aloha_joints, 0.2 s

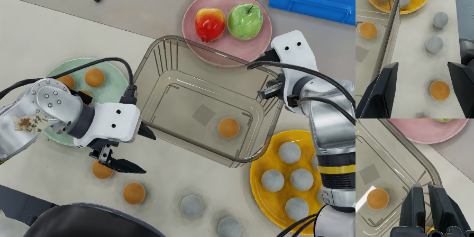R joints -72 -44 36 17 36 72 35, 397 -102 119, 44 40 -80, 67 -74 0, 7. L joints -30 56 -4 -44 -36 66 -65, 202 56 143, 5 -76 -65, -100 -9 3, 51. Camera 68 -43 695, 35 12 -93, 33 -94 0
[-0.517, 0.973, -0.069, -0.760, -0.635, 1.153, -1.128, 0.62, -1.252, -0.760, 0.623, 0.293, 0.634, 1.259, 0.605, 0.08]

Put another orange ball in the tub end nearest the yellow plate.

[-0.235, 1.006, -0.016, -0.807, -0.549, 0.928, -1.154, 0.64, -1.252, -0.760, 0.623, 0.293, 0.634, 1.259, 0.605, 0.00]
